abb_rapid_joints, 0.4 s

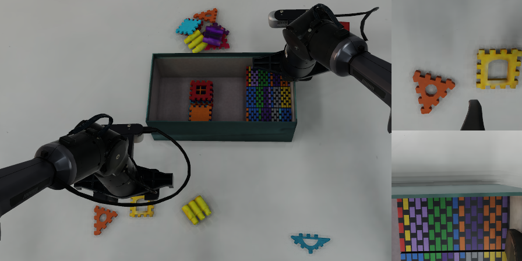R joints 30 130 -101 -13 54 38, 449 -91 77, 24 -1 -97, -1 -100 0, 2. L joints -26 90 -37 0 41 -28, 198 210 84, -2 1 -100, 4 -100 -1, 60. Camera -12 24 856, 40 9 -91, 3 -100 -8
T_ROB_R: MoveAbsJ [30.0,130.1,-101.4,-13.4,53.6,37.8], vmax, fine, tool0;
T_ROB_R: g_MoveTo 2.5;
T_ROB_L: MoveAbsJ [-26.2,89.8,-37.0,0.1,41.5,-28.2], vmax, fine, tool0;
T_ROB_L: g_MoveTo 60.0;

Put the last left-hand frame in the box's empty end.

T_ROB_R: g_MoveTo 0.0;
T_ROB_L: MoveAbsJ [-26.8,90.5,-34.6,0.9,37.6,-28.6], vmax, fine, tool0;
T_ROB_L: g_MoveTo 61.1;
